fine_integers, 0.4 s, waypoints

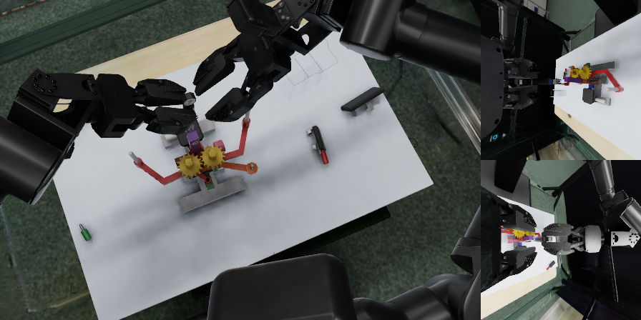R 447 -35 297, -5 79 -61, 100 0 -8, 40. L 447 1 309, -6 -78 -62, 100 -1 -8, 18. Camera 131 40 1046, 25 -12 -96, -39 -92 1
44665,-3540,29732,-16880,-16142,-7504,4008,44691,91,30879,16788,17310,-9013,1776

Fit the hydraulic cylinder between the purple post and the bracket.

44503,-1590,28182,-16895,-16020,-7483,3152,44729,168,30792,16782,17320,-9000,0
